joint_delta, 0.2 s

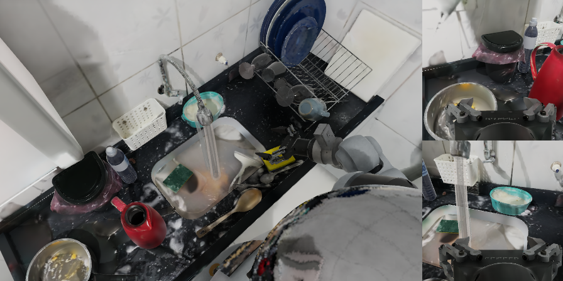R joints -122 73 72 135 20 -32 -38, 294 -343 167, 78 22 -59, 26 -97 -1, 102. L joints 126 -64 -73 -131 -31 27 37, 319 314 177, 75 -38 -54, -43 -90 5, 92. Camera 85 62 985, 35 -30 -89, -66 -75 0

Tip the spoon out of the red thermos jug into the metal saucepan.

L470586535567458455538485
